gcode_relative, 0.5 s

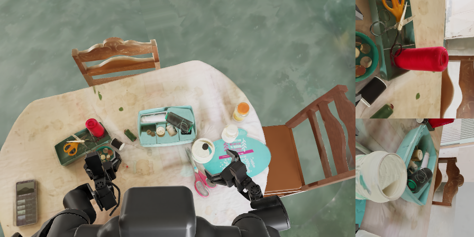R 293 -181 62, 68 62 -40, 67 -74 0, 107. L 297 252 55, 74 26 -62, 33 -94 0, 95. Camera 54 -44 1171, 34 0 -94, 1 -100 0

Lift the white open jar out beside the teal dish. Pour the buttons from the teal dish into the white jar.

T1 G91 G1 X9.7 Y9.5 Z-8.6 A1.2 B-1.8 C2.4 S106.6
T2 G91 G1 X6.8 Y2.1 Z-9.2 A1.8 B-4.9 C3.2 S99.8
